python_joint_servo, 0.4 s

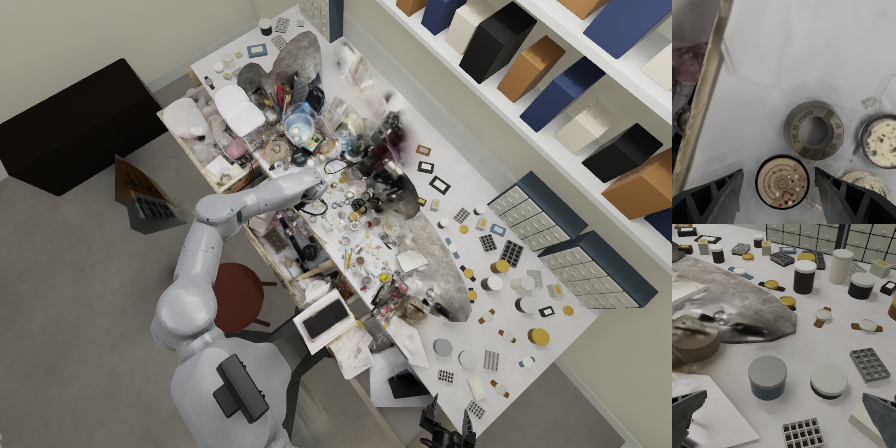R joints -13 21 -19 -112 69 -1 17, 371 -393 204, 78 32 -54, 40 -92 4, 82. L joints 39 -41 -22 -60 -159 -26 74, 442 416 13, -5 20 -98, 97 26 0, 38. Camera 262 -3 1187, 17 22 -96, 79 -61 0
right.servo_j([-0.226, 0.372, -0.339, -1.953, 1.209, -0.009, 0.304])
right.gripper.move(0.082)
left.servo_j([0.672, -0.720, -0.379, -1.043, -2.776, -0.452, 1.293])
left.gripper.move(0.038)

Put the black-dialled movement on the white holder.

left.gripper.move(0.022)
